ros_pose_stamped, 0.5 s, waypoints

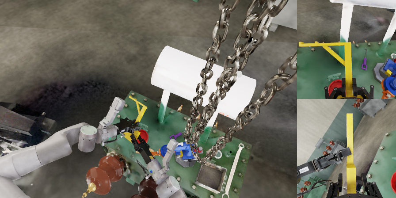R 440 200 184, 55 83 -4, 47 -35 -81, 41. L 491 230 217, 74 -36 -56, -27 -93 23, 14. Camera 149 0 1107, 47 22 -86, 43 -90 0
right_pose: {position: {x: 0.4400, y: 0.1997, z: 0.1836}, orientation: {x: -0.720, y: -0.015, z: -0.394, w: 0.570}}
right_gripper: {position: 0.0406}
left_pose: {position: {x: 0.4915, y: 0.2299, z: 0.2171}, orientation: {x: 0.881, y: -0.072, z: 0.436, w: 0.169}}
left_gripper: {position: 0.0138}

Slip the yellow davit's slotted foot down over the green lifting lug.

right_pose: {position: {x: 0.4420, y: 0.2027, z: 0.1840}, orientation: {x: -0.721, y: -0.014, z: -0.394, w: 0.570}}
right_gripper: {position: 0.0355}
left_pose: {position: {x: 0.4915, y: 0.2300, z: 0.2171}, orientation: {x: 0.881, y: -0.072, z: 0.435, w: 0.169}}
left_gripper: {position: 0.0000}
